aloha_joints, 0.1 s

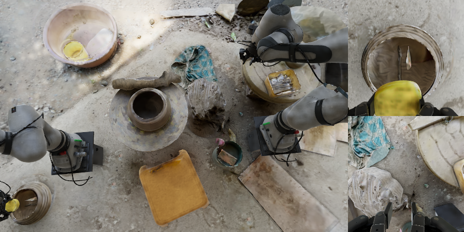R joints 33 -26 -6 -156 -3 130 47, 330 -442 529, 0 0 -100, -30 -95 0, 35. L joints 111 40 13 -131 -37 167 61, -309 986 223, 0 0 -100, 100 9 0, 64. Camera -230 -1 1448, 30 -1 -95, -9 -100 -2
[1.937, 0.693, 0.219, -2.287, -0.640, 2.919, 1.064, 0.72, 0.577, -0.453, -0.111, -2.720, -0.060, 2.264, 0.815, 0.39]

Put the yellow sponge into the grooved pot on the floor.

[1.940, 0.697, 0.215, -2.281, -0.645, 2.919, 1.069, 0.27, 0.577, -0.453, -0.111, -2.720, -0.060, 2.264, 0.815, 0.38]
